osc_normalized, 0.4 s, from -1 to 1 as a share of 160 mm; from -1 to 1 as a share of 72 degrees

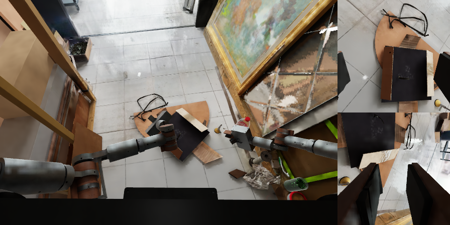R 558 -342 393, 52 58 -62, 41 46 78, 21. L 583 86 485, 51 25 -82, 72 -65 25, 72. Base. Camera 154 -2 1288, 53 1 -85, 1 -100 -1

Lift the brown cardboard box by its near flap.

[0.000, 0.000, 0.000, 0.000, 0.000, 0.000, 0.41, 0.000, 0.000, 0.000, 0.000, 0.000, 0.000, -1.00, 0.115, 0.044, -0.005]
